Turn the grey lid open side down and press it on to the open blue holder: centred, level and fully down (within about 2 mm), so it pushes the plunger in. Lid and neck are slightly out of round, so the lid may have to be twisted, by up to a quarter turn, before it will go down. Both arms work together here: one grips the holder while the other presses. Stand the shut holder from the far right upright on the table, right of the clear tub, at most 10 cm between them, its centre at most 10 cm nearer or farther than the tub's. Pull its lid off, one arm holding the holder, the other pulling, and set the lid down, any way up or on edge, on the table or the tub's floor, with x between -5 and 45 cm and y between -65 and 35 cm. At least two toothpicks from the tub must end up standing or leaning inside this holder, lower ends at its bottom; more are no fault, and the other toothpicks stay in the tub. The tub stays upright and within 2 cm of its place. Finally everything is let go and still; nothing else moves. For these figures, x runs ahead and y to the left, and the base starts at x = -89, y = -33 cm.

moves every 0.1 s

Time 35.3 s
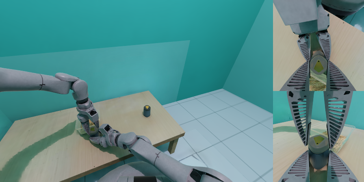C532 R424663372422545543549502587062e544601269 L427651370498600500437498422055e402514306 E500533

hold
hold
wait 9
R500500500500500500522 L501501500500500500514
R500500500500500500522 L501501500500500500509
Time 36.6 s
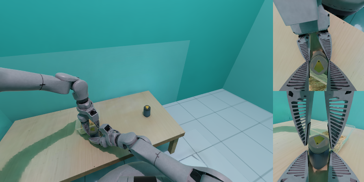C532 R425663372422545543549502587075e544601269 L427651370498600500437498422061e403514306 E500533

R500499500500500500513
hold
hold
hold
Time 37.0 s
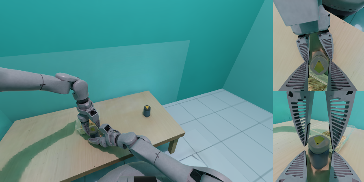C532 R424663372422545543549502587082e545601269 L427651370498600500437498422064e403513306 E500533

hold
R509495495 L500490499
R518491490 L500479499
R527490486 L501472503500497499516
R530489484 L502471506501494497516
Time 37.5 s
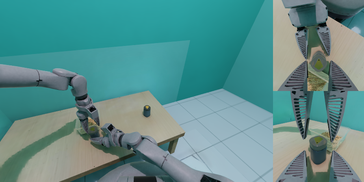C532 R432658369422544544549501587082e552604265 L428644370499600499439499421073e401511304 E500533

R531489483 L502471508501493497509
R520495488 L501482505500496498500
R523499497 L502490506501494497500
R530497505499502500500 L503494507501490496500e501494499
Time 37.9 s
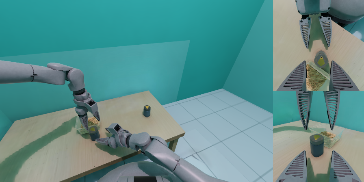C532 R442655366422544544550501587082e562606261 L429638371504600499447501415078e400508302 E500533

R536497508499503500500 L504493509501489495500e502493500
R534500509499503500500 L504492512501489495500
R534503513 L504495511501489495500
R533503514499502500500 L504498510501489496500
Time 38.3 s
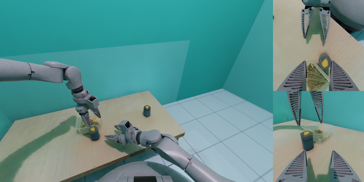C532 R456655372424545547553501585082e569606260 L432636375511599501461505408078e400507302 E500533

R521500509e505501495 L501500506500493497500
R520500508500502501500e504501494 L501499506500493497500
R525501511500503501500 L504499507500490496500
R531501515500503501500 L504499508501489495500
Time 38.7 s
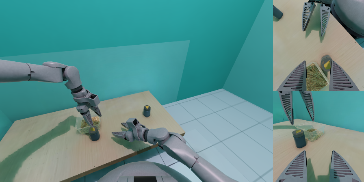C532 R466654377426544550556502583082e572606259 L433636378516599503473507404078e399508302 E500533

R519501509 L501500505501493497500
R521502509500502500500 L502500505500493497500
R528500513 L505499507500490495500
R533500516500503500500 L503499508501489495500
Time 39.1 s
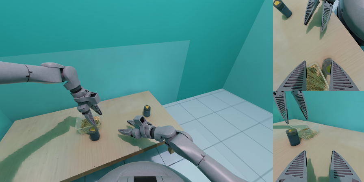C532 R476654382427544552559501581082e576605260 L435635380521598506486509401078e398509301 E500533

R521501510 L501500505501493497500
R520501509499502501500 L503500505500493497500
R527501513499502501500 L505499507500491496500
R533502517500503500500 L504499508500489495500
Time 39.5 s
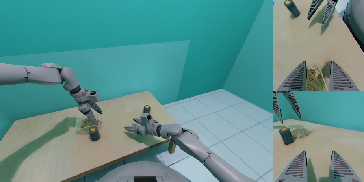C532 R487654387429544554562502579082e579605260 L436635382526596509498510400078e397510300 E500533

R521501510 L501500505500493497500
R521499511500502500500 L501500504500493497500
R527498515500502501500 L504499507501490495500
R533499518500503501500 L504499507501489495500
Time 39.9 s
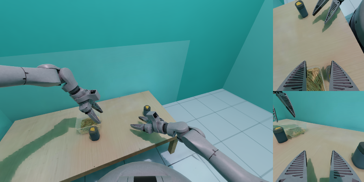C532 R497655393431544557564502577082e582604262 L438635385530594513511510401078e396511299 E500533

R521499512 L502500504500493497500
R521499511500502500500 L502500505500493497500
R527498515500502500500 L504499507500491496500
R534498519501503500500e502498506 L504500507500489495500
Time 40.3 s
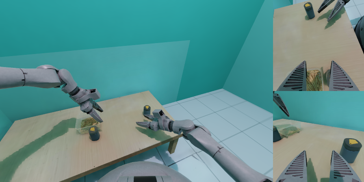C532 R507654398433544559567502575082e584602263 L439635387534593517524509403078e395511298 E500533

R521498513e499500503 L502500504500493497500
R519500510500502501500 L502500504500493497500
R525501513500502501500 L504499507501491496500
R533499518500503500500 L504500507501489495500
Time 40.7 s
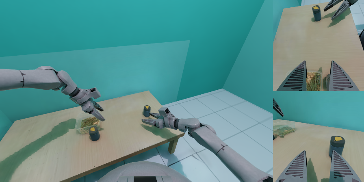C532 R517655403434544561569502572082e585602265 L441635390536590522536508407078e394512297 E500533

R521498512 L502500504500493497500
R520497512500502501500 L501500504500494497500
R522498513500502501500 L503499506500492496500
R524498514501502500500 L502500505500492497500
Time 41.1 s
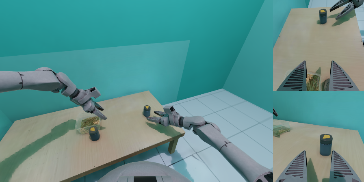C532 R526655408436544563571502570082e586600268 L442634392538589526546506412078e393513296 E500533

R519497511501502501500 L502500503500494498500
R516497509 L502500503500496498500
R508498505 L501500502
R503497503 L502499505500493497500
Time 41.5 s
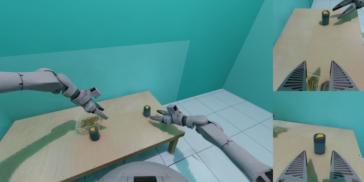C532 R531655411437544564572502569082e587600270 L443634393539587528552504415078e392514295 E500533

R501497502 L504498509501489495500
R501497502 L503500506500490495500
R500497501 L501501502500494497500
R500498501 L501500503500495498500
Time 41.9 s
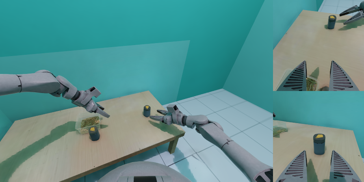C532 R531655411437544564572502569082e587599270 L444634395540585534562501422078e391515294 E500533

L503499505500493497500
L503499506501492496500
L503500505500492496500
L502500503500495498500
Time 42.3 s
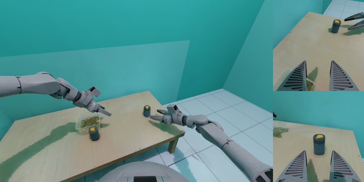C532 R531654411437543564572502569082e587599270 L445634397541583538570498429078e390516293 E500533

hold
hold
hold
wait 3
R496503504
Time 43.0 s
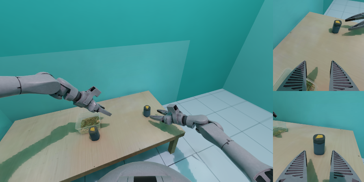C532 R531654411437543564572502569082e586599271 L445634397541583539571498429078e390516293 E500533

R492505508500501500500
R483510515
R480514519500502499500
R484508516
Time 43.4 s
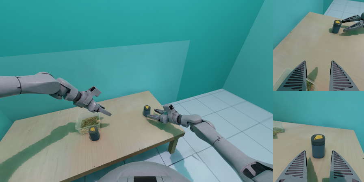C532 R526658417438543566574503567082e580599276 L445634397541583539571499429078e390516293 E500533

R486506512
R488508512
R488508511
R490506509
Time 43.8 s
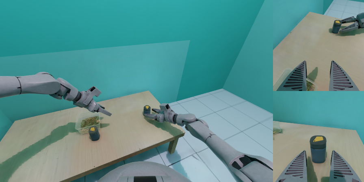C532 R522660421438543566574503567082e575598281 L445634397541583539571499429078e390516293 E500533

R493504506
R494504505
R494505504
R494505504500501499500
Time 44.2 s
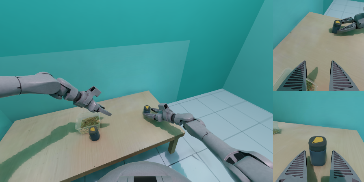C532 R520661424439543566574503567082e572597284 L445634397541583539571499429078e390516293 E500533

R494504503
R494505502
R495506503
R496504502
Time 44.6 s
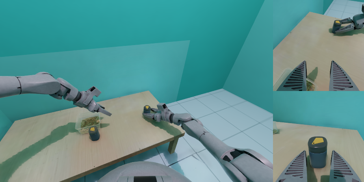C532 R519662425439543567575503566082e570596285 L445634397541583539571499429078e390516293 E500533

R497503500500499499495
R498503499500499499495
R498502499500499499492
R497502498500499499492
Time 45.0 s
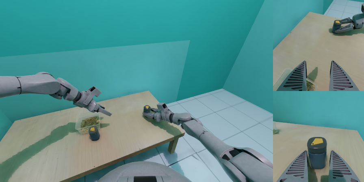C532 R519662426439543567575503566072e570596286 L445634397541583539571499429078e390516293 E500533

R498503498500499499492
R499502499500500499492
R499502499500500500492
R499502499500500500492
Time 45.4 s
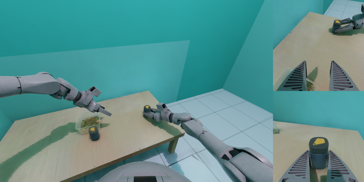C532 R518662426439543567575502567060e570596286 L445634397541583539571499429078e390516293 E500533

R500502499500500500492
R500502499499500500495
R500502499499500500495
R500502499500500500506
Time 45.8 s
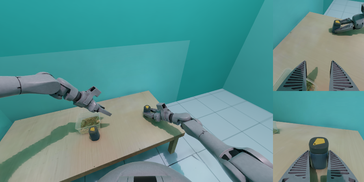C532 R518662426439543567575502567060e570596286 L445634397541583539571499429078e390516293 E500533

R501502499
hold
hold
hold
R500495499
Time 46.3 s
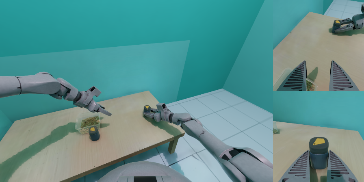C532 R518662425439543566574502567060e570596285 L445634397541583539571499429078e390516293 E500533

R500488499
R488482497
R477478497
R480483496
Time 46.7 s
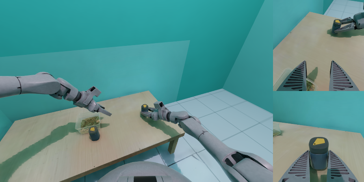C532 R512657423439544566574502567060e571598282 L445634397541583539571499429078e390516293 E500533

R476490494500499501500
R469495493
R464495492
R464496492501499500500
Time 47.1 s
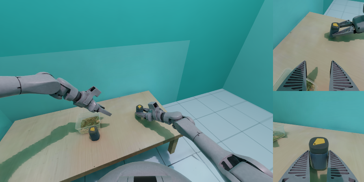C532 R501657420438544565574503568060e568599280 L445634397541583539571499429078e390516293 E500533

R463496491
R465495492
R465495492501499501500
R463496492
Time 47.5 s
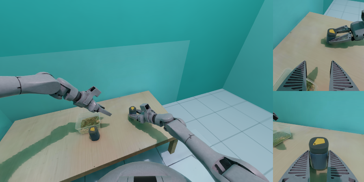C532 R487657416438544564573502569060e563600278 L445634397541583539571499429078e390516293 E500533

R465495492
R464495492500499501500
R464495492
R465495493501499501500
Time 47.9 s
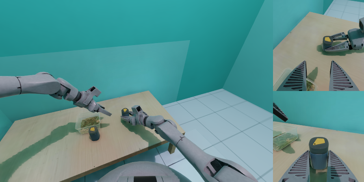C532 R473657411437545563572503570060e556600277 L445634397541583539571499429078e390516293 E500533

R465494494
R464494494501499501500
R466492495
R480492499e485498499
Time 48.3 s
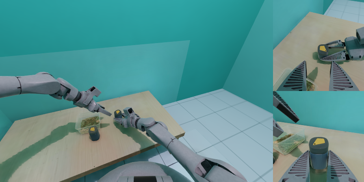C532 R460657407436545562571503571060e550600276 L445634397541583539571499429078e390516293 E500533

R484496500e486497499
R483501498
R483501498501500500500
R485499499
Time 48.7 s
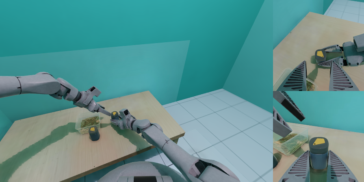C532 R454660405436545562571503571060e545599276 L445634397541583539571499429078e390516293 E500533

R489496502
R493498503
R497499504
R499500504
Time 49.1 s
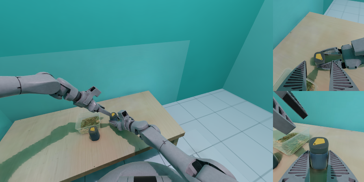C532 R452662405436545562571503571060e543598276 L445634397541583539571499429078e390516293 E500533

R498499504
R498500504
R499502503
R500501503
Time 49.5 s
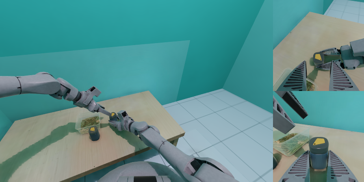C532 R451662405435544563570503571060e542597277 L445634397541583539571499429078e390516293 E500533

R501501502
R502501501
R502501501
R502500502
R501500501
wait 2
R501500501
R502500501
R502500501
hold
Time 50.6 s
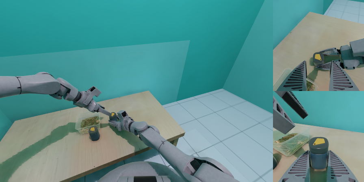C532 R451662406435544563571503571060e542597277 L445634397541583539571499429078e391516293 E500533

hold
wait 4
L502505503
L504509505
L509517510
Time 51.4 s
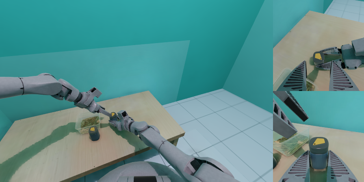C532 R451662406436544563571502571060e542597277 L446637398540583538571498429078e392517295 E500533

L512521512
L510517509
L509514507
L508512508
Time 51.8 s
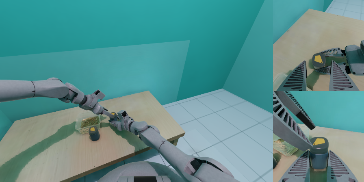C532 R451662406436544563571502571060e542597277 L449644401540583538571498429078e396521300 E500533

L508512507
L507509507
L505505505
L504504504
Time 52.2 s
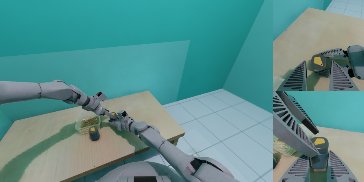C532 R451662406436544563571502571060e542597277 L451647403540583538571498429078e398523303 E500533

L504504504
L505504505
L505504505
L504504505e501508502
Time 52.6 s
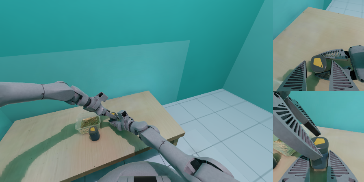C532 R451662406436544563571502571060e542597277 L452648405540583539571499429078e399524305 E500533

L504503504e501507501
L499507498499500500495
L498504498500501500495
L499502499500501500492
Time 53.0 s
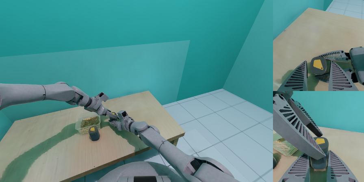C532 R451662406436544563571502571060e542597277 L453650405541583539571498429072e400526305 E500533

L500501500500500500492
L500500501500500500492
L500500500500500500492
L500500500500500500492
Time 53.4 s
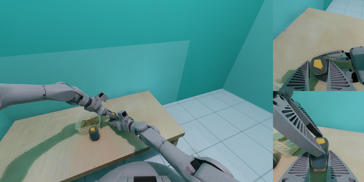C532 R451662406436544563571502571060e542597277 L453650405541583539571498429058e400526305 E500533

L500500500500500500492
L501500500500500500492
L501500500500500500492
L500500500500500500492
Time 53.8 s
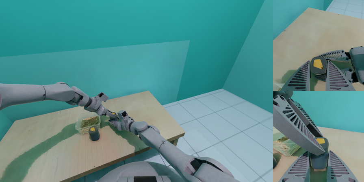C532 R451662406436544563571502571060e542597277 L453650405541583539571498429052e400526305 E500533

L500500500500500500495
L500500500500500500506
hold
hold
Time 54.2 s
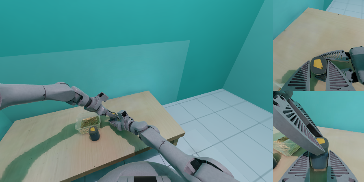C532 R451662406436544563571502571060e542597277 L453650405541583539571498429052e399526305 E500533

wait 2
L500498500
L500496500
L500490500
L500484500
L501482511500495500500
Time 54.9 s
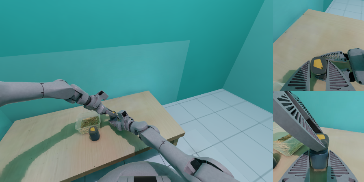C532 R451662406436544563571502571060e542597277 L453645406540583539571498430052e399524304 E500533

L502482524500490499500
R499501500500499500524 L503492532500487500500
R499501500500499500524 L503502535500486501500
R499498501500499501515 L504507525499489501500
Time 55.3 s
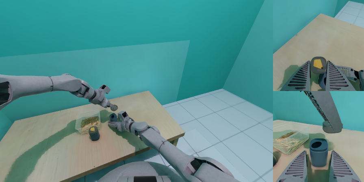C532 R452663405436544562570502571081e542597277 L454642418533582546583499444052e405524309 E500533

R498495502 L504513523499490500500e519516514
R499498501 L503518527499488500500e523521516
L502523517498490500500
R504496496 L503530506498495500500
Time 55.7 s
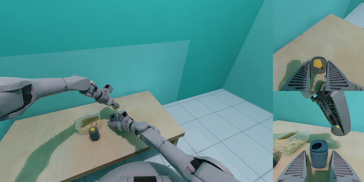C532 R452662406435544562570502571083e543597277 L454647428526582550590498456052e413530314 E500533

R509493491 L502535504
R508498491 L502527503
R514497485 L501527501
R521490479 L500531501
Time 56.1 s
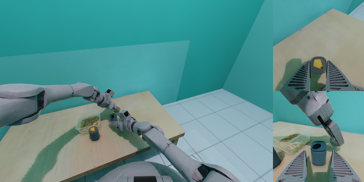C532 R456658402435543562570502572083e548601272 L455659429526583550590498457052e419537317 E500533

R518494482 L500525499
R520495483 L501516499
R525489482499498500500 L501511501
R526490483 L500511500
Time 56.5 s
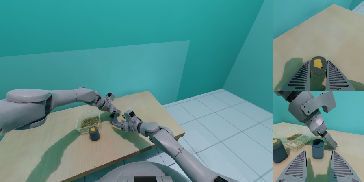C532 R464653396434543561569502573083e557605265 L455665429526583550590498457052e422541318 E500533

R528491486500497500500 L500506500e500507499
R530488487500496500500 L500503500
R531488490499496500500 L498505497
R521493492 L497504497
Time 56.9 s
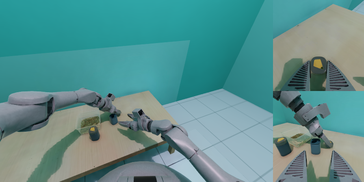C532 R475647392431543558565502576083e567606262 L455666429527582550590498456052e422543318 E500533

R518495493500498500500 L498502498
R517494493500497500500 L498502498
R516493495 L498501499
R513494495499498500500
